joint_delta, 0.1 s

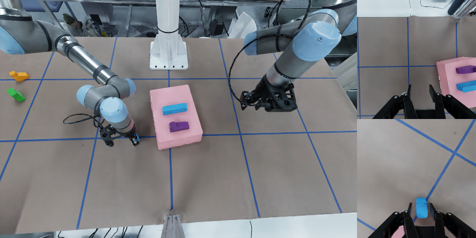R joints 46 -45 69 -79 119 114, 618 -192 45, 1 0 -100, -87 -50 -1, 54. L joints -61 -125 -103 -70 -129 -39, 580 318 273, 0 -1 -100, -2 -100 1, 54. Camera 861 -12 789, -42 6 -91, 5 100 5

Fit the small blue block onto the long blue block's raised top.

R496500492507499502499 L500500500500500500501
